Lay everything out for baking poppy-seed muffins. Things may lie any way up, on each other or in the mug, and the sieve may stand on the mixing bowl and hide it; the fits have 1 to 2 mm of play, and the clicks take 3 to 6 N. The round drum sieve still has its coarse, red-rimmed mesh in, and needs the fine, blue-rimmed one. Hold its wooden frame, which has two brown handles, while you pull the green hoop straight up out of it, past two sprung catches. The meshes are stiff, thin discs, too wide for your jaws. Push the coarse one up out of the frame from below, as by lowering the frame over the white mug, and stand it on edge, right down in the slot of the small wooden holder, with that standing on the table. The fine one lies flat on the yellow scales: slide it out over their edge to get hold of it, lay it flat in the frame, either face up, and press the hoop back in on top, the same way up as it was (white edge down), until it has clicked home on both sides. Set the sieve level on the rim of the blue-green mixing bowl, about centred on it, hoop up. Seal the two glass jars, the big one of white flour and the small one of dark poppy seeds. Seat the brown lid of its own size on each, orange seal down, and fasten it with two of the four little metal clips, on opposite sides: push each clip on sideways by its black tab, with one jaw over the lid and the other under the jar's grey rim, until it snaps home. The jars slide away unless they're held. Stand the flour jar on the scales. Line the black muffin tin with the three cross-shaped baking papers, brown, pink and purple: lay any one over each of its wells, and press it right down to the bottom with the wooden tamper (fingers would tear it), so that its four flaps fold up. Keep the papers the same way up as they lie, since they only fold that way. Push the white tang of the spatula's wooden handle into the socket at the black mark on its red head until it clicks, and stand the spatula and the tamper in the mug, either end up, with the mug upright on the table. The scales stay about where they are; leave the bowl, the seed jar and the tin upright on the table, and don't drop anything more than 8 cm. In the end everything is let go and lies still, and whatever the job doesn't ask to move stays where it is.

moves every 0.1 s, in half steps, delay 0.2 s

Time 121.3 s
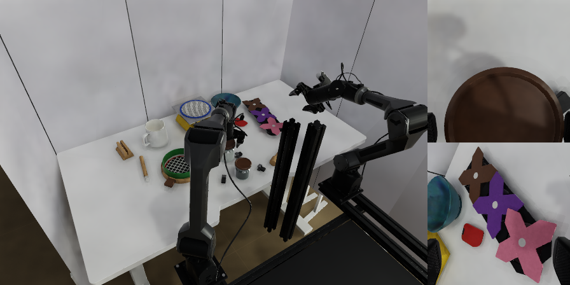C541 R585669503460565565571566477078 L512696468503594533600499492087

L502496501
hold
hold
hold
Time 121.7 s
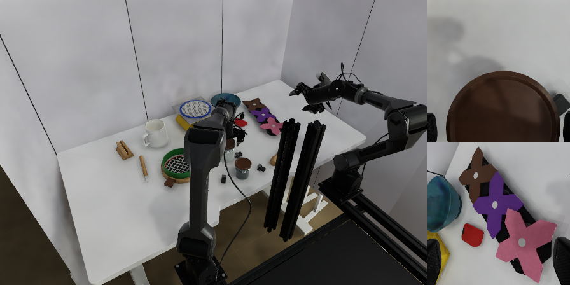C541 R585669503460565565571566477078 L512695469504594535600499492087

hold
R484512476501486491495 L501482494
R469524452503472480495 L502464489
R474522455503476483500 L502468489
R474522451504474482492 L500464486
R471526444506468480495 L499464483
